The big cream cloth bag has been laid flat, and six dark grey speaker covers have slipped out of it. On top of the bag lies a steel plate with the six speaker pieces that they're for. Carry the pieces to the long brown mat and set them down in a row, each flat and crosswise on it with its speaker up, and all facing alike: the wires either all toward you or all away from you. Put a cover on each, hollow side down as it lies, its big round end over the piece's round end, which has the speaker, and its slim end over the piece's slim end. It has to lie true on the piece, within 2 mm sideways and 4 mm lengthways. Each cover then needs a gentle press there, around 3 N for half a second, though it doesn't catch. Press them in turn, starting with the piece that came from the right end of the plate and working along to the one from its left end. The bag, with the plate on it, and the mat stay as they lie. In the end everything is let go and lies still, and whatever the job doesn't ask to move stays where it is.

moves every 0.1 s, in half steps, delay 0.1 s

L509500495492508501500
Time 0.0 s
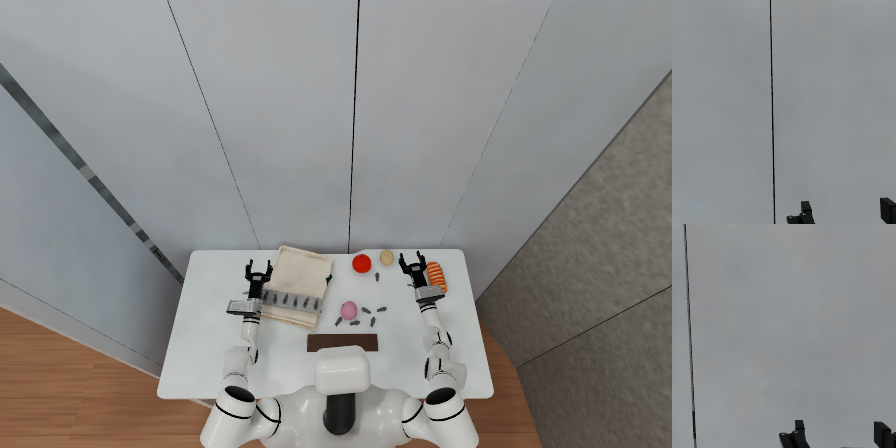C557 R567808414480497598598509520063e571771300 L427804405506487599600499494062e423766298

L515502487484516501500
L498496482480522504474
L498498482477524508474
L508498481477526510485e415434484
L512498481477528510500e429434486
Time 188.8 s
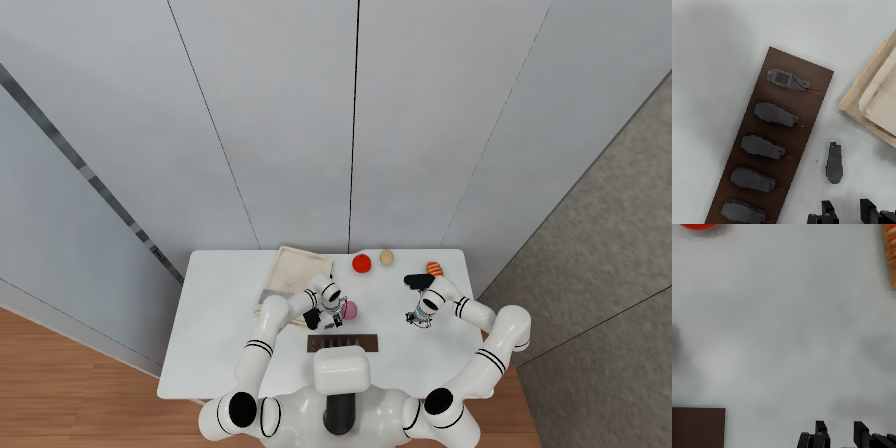C557 R568824353500600510600500500028e604719312 L497845361506600503461499592028e455738327

L483522490
L485524489
L485522493
L489518493498498500500
L493516491
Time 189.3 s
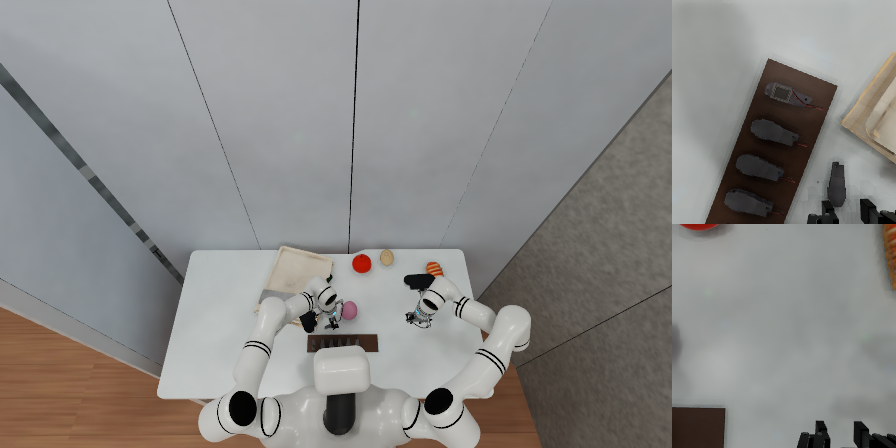C557 R568824353500600510600500500028e604719312 L493849360506600503460499592028e453741326

L497516492
L501516494
L500514496500500500495
L505510494500500498495
L501508494500500500493
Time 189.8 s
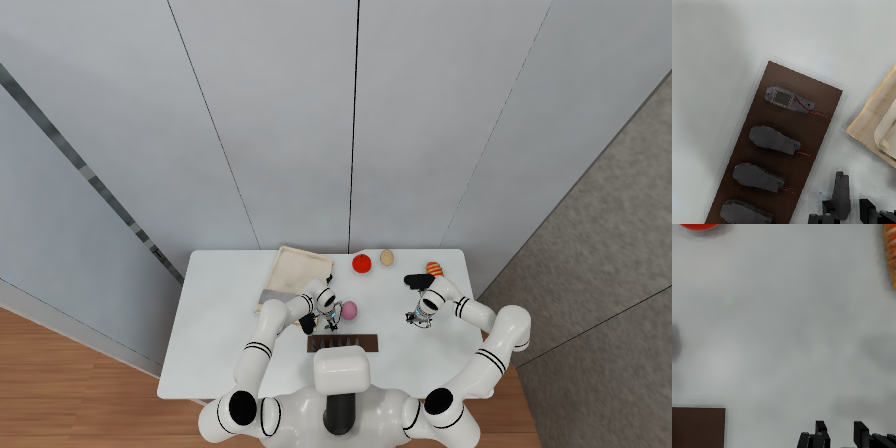C557 R568824353500600510600500500028e604719312 L493852360507600503460500592024e454742325

L498506496498500500495
L500506496498502500494
L503504494
L505504494500500500482
L502502496500500500484
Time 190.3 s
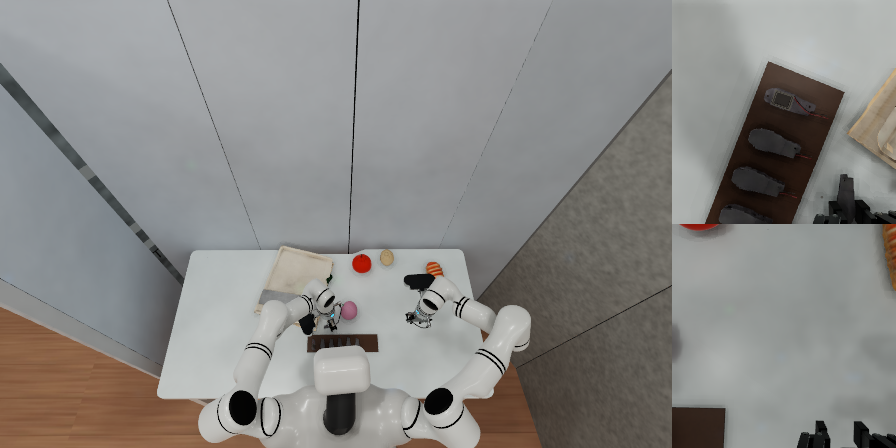C557 R568824353500600510600500500028e604719312 L492853359506600503460500592015e454743325

L502502496500502500486
L500502496500500500486
L500502498500500500486
hold
hold
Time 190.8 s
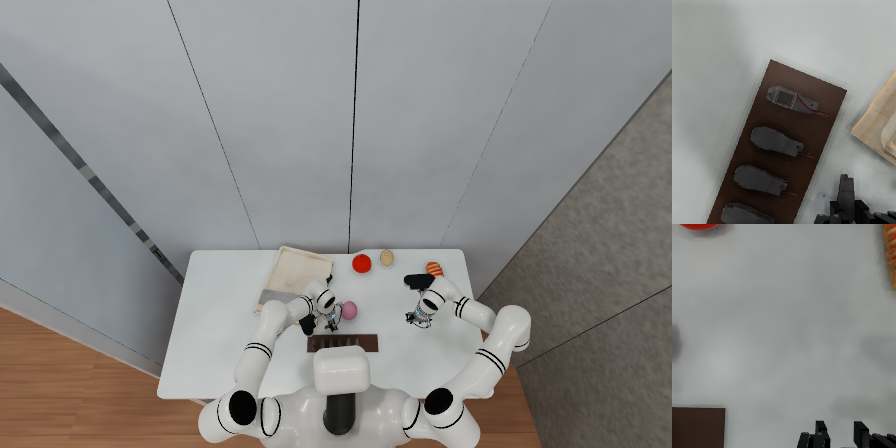C557 R568824353500600510600500500028e604719312 L493853359507600503460500592015e454743325

hold
L500496498
L500492498
L498478500
L495464506
L495474508504548502490
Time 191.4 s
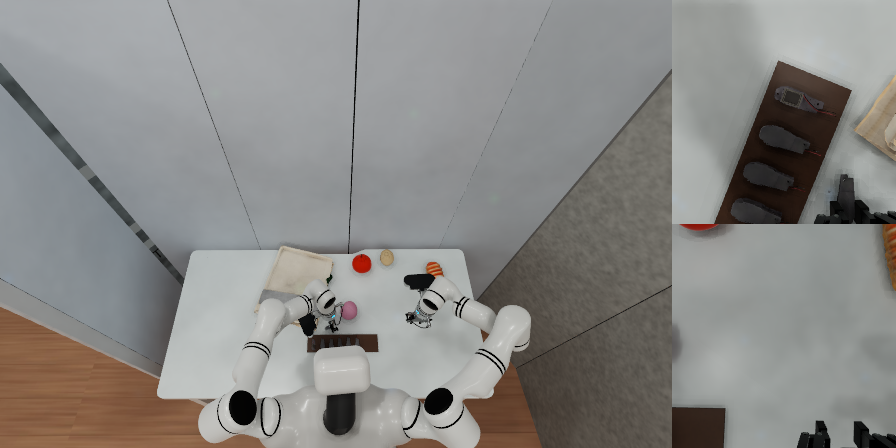C557 R568824353500600510600500500028e604719312 L493850358507600502460501592015e452742326

L495490510508594503490
L500496504508602503490
L502496504508602503490
L502498504506604503490
L502498504506604503490
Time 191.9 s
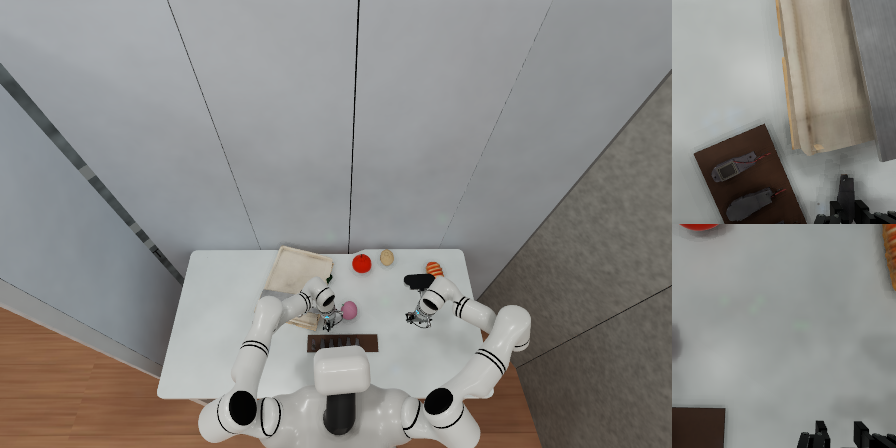C557 R568824353500600510600500500028e604719312 L492849359506600503554494584015e450739327

L501480490504562502490
L496462482500520500490
L481438484500518500490
L472424481500520502490
L468420473498526502490e450430520
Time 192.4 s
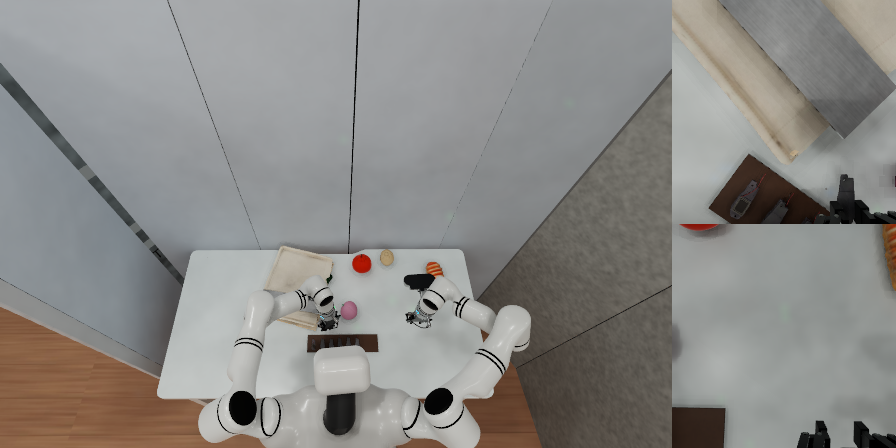C557 R568824353500600510600500500028e604719312 L491838352507600500581495559015e444732329

L469420467498530502490e455428514
L471442465500532502490
L469468463500534502490
L468506459498532504490
L468532459498532504490
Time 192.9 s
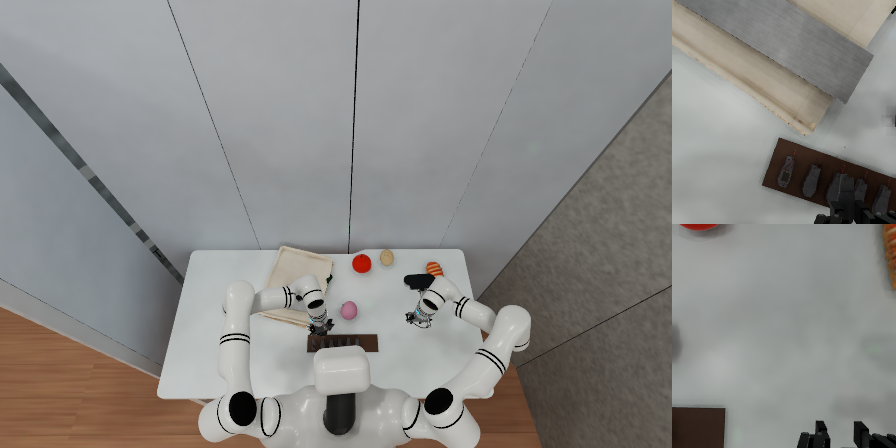C557 R568824353500600510600500500028e604719312 L484828342504600496595498532015e435723331

L477548460498528502490
L485550467498520500490
L490542473498514500490
L492534479498512502490
L495528484498510500490e495534490
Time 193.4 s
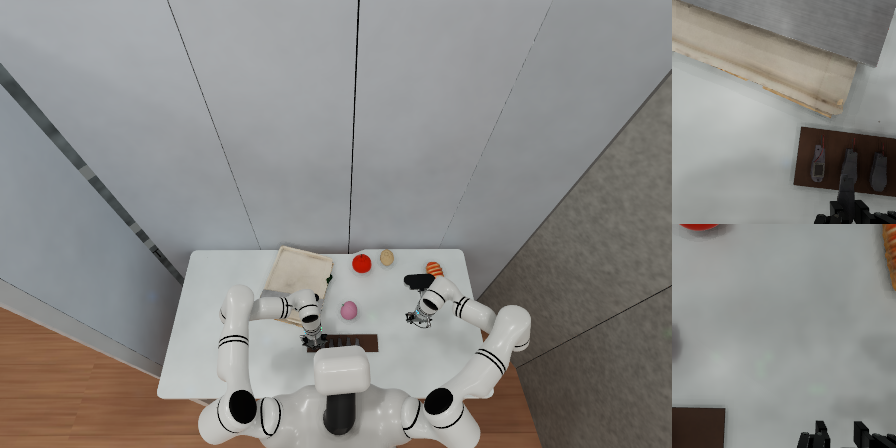C557 R568824353500600510600500500028e604719312 L479839334501600494599500514015e433729330

L497522488498508500490e491534489
L493520487
L497516490500504500490
L497514494500506500490
L499512492
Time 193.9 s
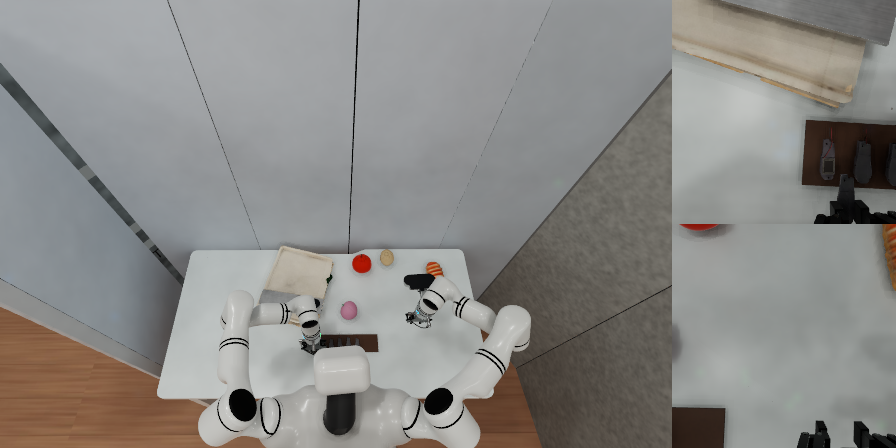C557 R568824353500600510600500500028e604719312 L478844332501600493600500508015e432734328

L499512494500504500490
L499512494e495524490
L498508496e495520491
L497504494
hold
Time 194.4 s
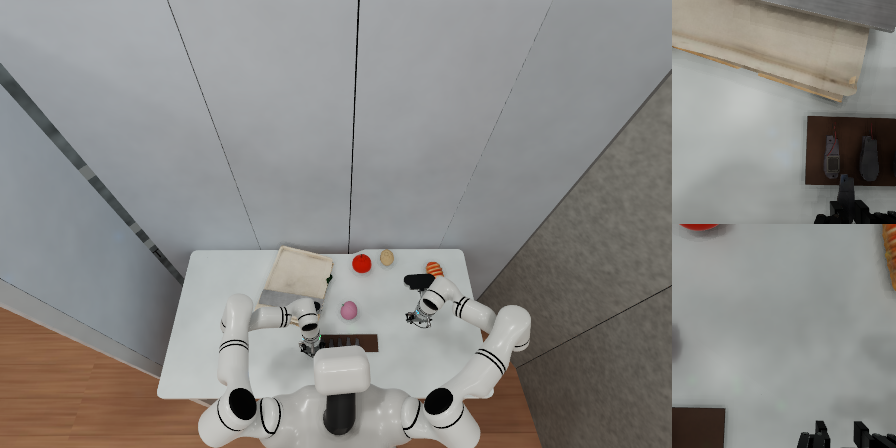C557 R568824353500600510600500500028e604719312 L477846331501600493600500506015e431737327

hold
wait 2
L499502512
L496506524
L498510528
L500512520
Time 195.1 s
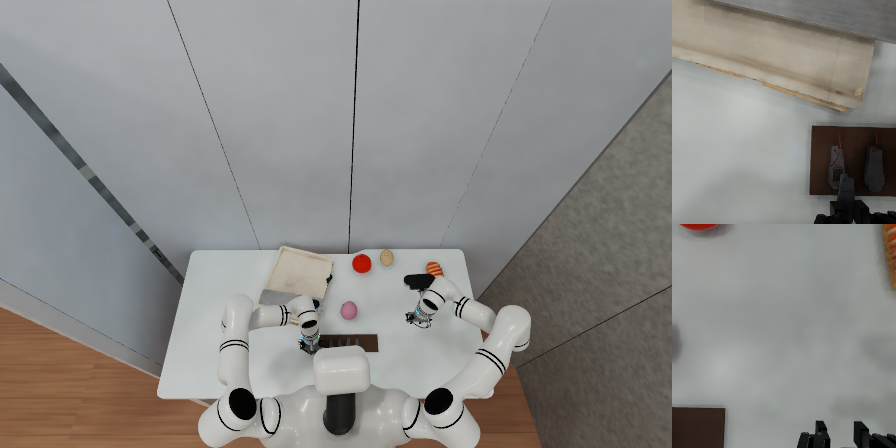C557 R568824353500600510600500500028e604719312 L476847334500600493600500506015e432738327

L501510516
L501508512
L499508512
L501504506
L502506500
